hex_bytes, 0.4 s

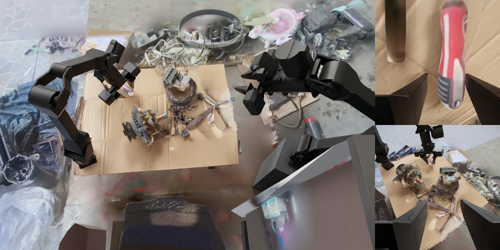R 150 657 412, -69 62 36, 47 1 88, 42. L -253 966 563, 22 97 3, 64 -17 74, 46. Camera 990, -1 92 39, 100 1 0

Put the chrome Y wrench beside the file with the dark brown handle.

7FD7FF8038008008008378058167717E07EE814724
